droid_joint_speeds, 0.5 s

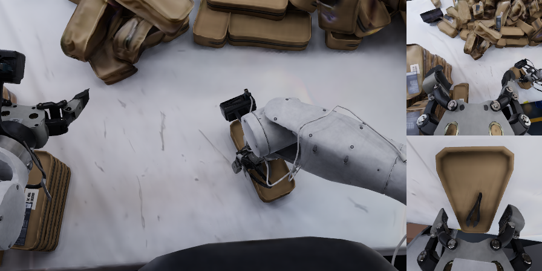R joints -22 -59 -1 -84 -12 38 69, 386 -130 29, 0 0 -100, 33 -94 0, 120. L joints 69 -54 -85 -136 56 23 -81, 453 232 364, 80 -15 -58, -17 -98 2, 120. Camera 183 13 1051, 25 -2 -97, -9 -100 0

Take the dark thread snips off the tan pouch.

[0.00, 0.00, 0.00, 0.00, 0.00, 0.00, 0.00, 0.34, 0.00, 0.00, 0.00, 0.00, 0.00, 0.00, 0.00, 0.00]
